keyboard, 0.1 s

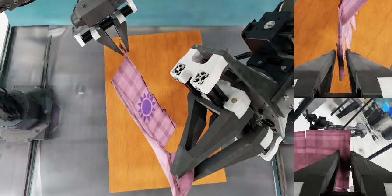R 36 236 -9, -62 17 -76, -63 -68 36, 11. L -67 501 266, 44 75 -48, -84 17 -51, 10. Camera 811, -2 96 27, 100 2 0

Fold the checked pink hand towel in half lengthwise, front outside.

R> a8 f13 s7 i4 q1 x11 L> a9 r12 w8 i3 e1 j2 x10
